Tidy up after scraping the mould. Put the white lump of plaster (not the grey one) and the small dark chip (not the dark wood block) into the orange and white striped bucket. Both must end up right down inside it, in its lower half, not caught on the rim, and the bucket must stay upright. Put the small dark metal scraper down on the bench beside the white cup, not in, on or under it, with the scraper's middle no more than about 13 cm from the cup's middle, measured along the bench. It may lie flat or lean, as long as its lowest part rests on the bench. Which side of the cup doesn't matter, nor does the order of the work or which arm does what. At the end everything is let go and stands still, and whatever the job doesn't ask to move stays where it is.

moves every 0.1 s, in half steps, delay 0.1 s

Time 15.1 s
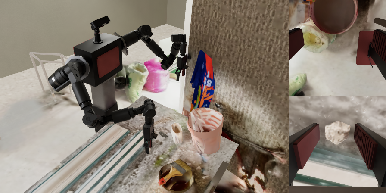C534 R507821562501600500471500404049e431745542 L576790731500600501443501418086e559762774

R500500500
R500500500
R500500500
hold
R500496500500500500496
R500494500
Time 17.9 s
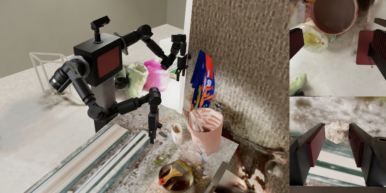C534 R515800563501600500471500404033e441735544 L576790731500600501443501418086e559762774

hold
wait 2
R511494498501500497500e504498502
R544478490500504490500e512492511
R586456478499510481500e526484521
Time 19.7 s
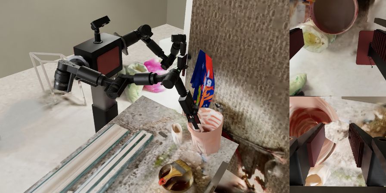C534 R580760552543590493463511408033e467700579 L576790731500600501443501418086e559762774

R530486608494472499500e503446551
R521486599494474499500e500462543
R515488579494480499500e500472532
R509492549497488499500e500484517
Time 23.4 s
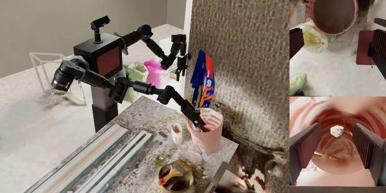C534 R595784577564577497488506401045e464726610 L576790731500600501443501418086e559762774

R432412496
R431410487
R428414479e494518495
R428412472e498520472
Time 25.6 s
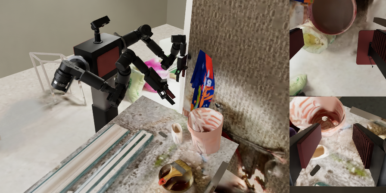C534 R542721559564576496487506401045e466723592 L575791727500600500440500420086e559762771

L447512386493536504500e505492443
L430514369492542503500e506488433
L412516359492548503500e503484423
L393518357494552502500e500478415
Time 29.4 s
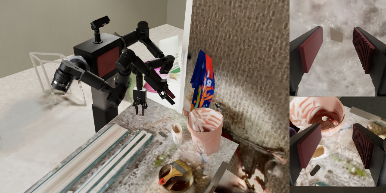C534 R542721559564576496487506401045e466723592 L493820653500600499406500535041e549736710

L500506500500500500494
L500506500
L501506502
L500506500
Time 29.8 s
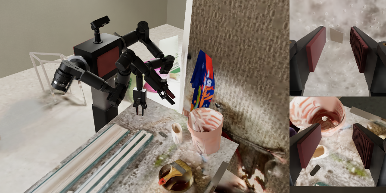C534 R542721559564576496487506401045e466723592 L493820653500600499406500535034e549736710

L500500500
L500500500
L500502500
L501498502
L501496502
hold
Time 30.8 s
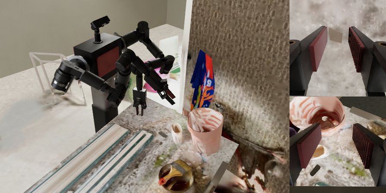C534 R542721559564576496487506401045e466723592 L492820654500600499406500535029e549736710

L500500500500500500491
L502500499500500500495
hold
hold
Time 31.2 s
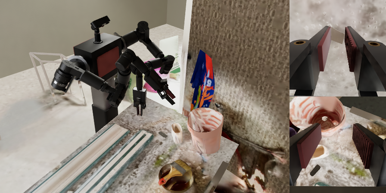C534 R542721559564576496487506401045e466723592 L492820654500600499406500535019e549736710

hold
L500498500500500500495
L500500500500500500495
L500500500500500500492
L500500500500500500495
L500500500500500500495
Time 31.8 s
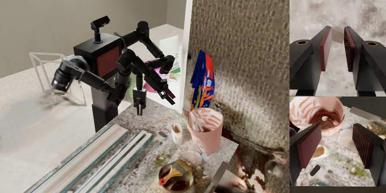C534 R542721559564576496487506401045e466723592 L492820654500600499406500535017e549736710

L500500500500500500506
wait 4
L500486500
L500472500
L508446494
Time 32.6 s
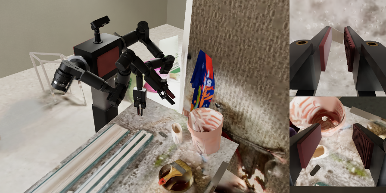C534 R542721559564576496487506401045e466723592 L493819654500600499406500535017e549735710

L515422487
L531410474
L544406465
L530442477
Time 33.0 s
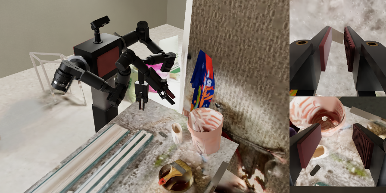C534 R542721559564576496487506401045e466723592 L499801650500600500406500535017e551728707

L509482492
hold
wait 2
L504498492500498500500e499498498
L519490468496490501500e499490496
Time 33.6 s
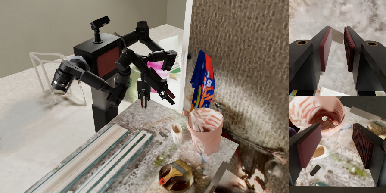C534 R542721559564576496487506401045e466723592 L501798648500600499406501534017e552723706

L543480435490480500500e503478493
L566468405487472499500e500468490
L590452383484466498500e498458487
L612438373480460499500e498452487
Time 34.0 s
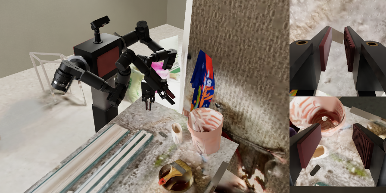C534 R542721559564576496487506401045e466723592 L511794633501600493402502519017e552719705

L632424370477456499500e499448488
L650412376474454498500e499444488
L663400387472452497500e499442491
L670394404473452499500e497442492
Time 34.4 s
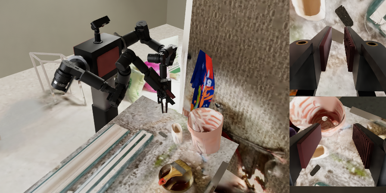C534 R542721559564576496487506401045e466723592 L539778607507597477401504486017e551708703

L667392425474456498500e493444493
L657396447477460499500e494448495
L639408466478466500500e495454496
L617422481480470499500e498464501
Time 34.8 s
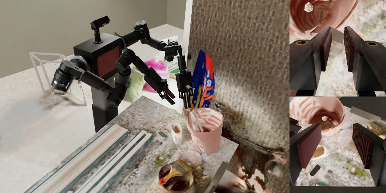C534 R542721559564576496487506401045e466723592 L573756592517591463410499456017e550698701

L588442491487478499500e497474499
L551464497493488500500e493482497
L519486499497494499500e500494500
L503496501
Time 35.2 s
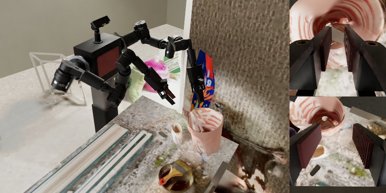C534 R542721559564576496487506401045e466723592 L590746591523588459417495444017e550693701

hold
hold
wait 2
L503514493e500506500
L513550477497502499500e498524497
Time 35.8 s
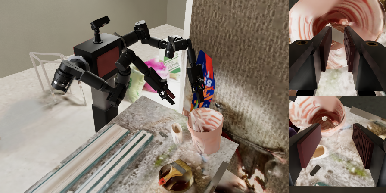C534 R542721559564576496487506401045e466723592 L590746590523588458417495444017e550693701

L522596458493504497500e497550495
L531636450489504495500e494572495
L537658451490504492500e489582495
L537664458489504491500e481584493
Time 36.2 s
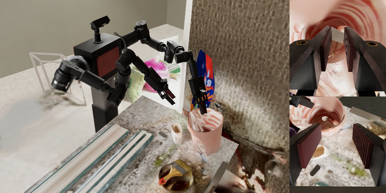C534 R542721559564576496487506401045e466723592 L595765580525584452416494447017e548703700

L532654469488504489500e484584501
L525634480489506488500e483576504
L520602491492504491500e482558502
L511562498497502495500e486534500
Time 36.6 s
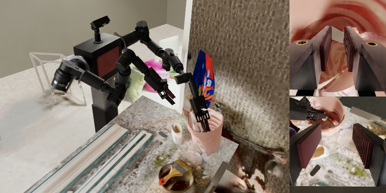C534 R542721559564576496487506401045e466723592 L602794574530577444413497450017e545718699

L503526501e493514500
L499504498e502504503
Le509502506
Le510502508
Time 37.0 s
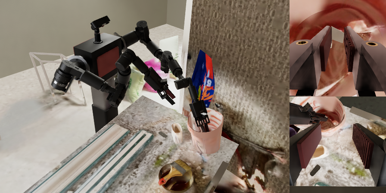C534 R542721559564576496487506401045e466723592 L602801574531576443413498450017e542722699

Le510502508
L500500500500500500514e510502508
L500500500500500500514e510502508
L500500500499500498511e510502508
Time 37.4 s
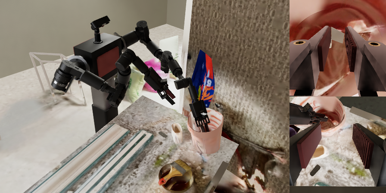C534 R542721559564576496487506401045e466723592 L602801574530576443413498450024e542722699

Le510502508
hold
hold
hold
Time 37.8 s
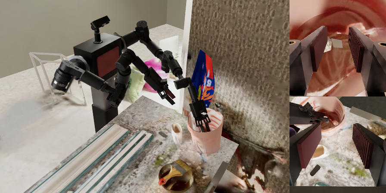C534 R542721559564576496487506401045e466723592 L603800573531576442413498451030e544722700

L496480508
L491462518
L486432533
L484412547
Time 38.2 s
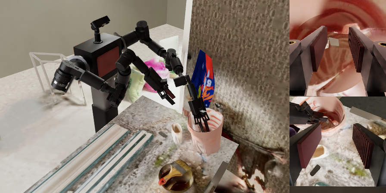C534 R542721559564576496487506401045e466723592 L600795576530576442413497450030e552719706

L480404557
L476404560
L474406561
L471406561
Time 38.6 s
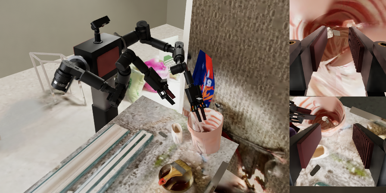C534 R542721559564576496487506401045e466723592 L594777588530577443413498451030e567711720

L474406561
L473404560
L485442535
L497480509
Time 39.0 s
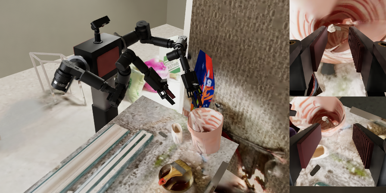C534 R542721559564576496487506401045e466723592 L589759599531576443413498451030e573704729

hold
hold
hold
hold
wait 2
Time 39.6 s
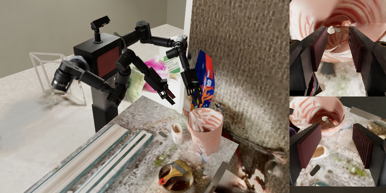C534 R542721559564576496487506401045e466723592 L588757600531576442413498451030e574703730

hold
hold
hold
hold
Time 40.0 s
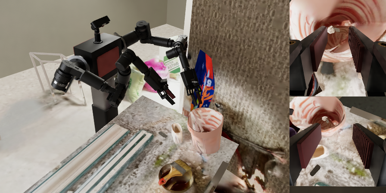C534 R542721559564576496487506401045e466723592 L588757600531576442413498451030e574703730

hold
hold
hold
hold
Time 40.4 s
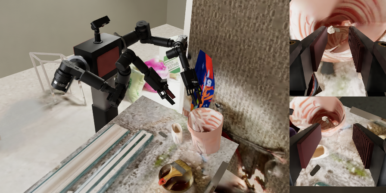C534 R542721559564576496487506401045e466723592 L588757600531576442413498451030e574703730

done
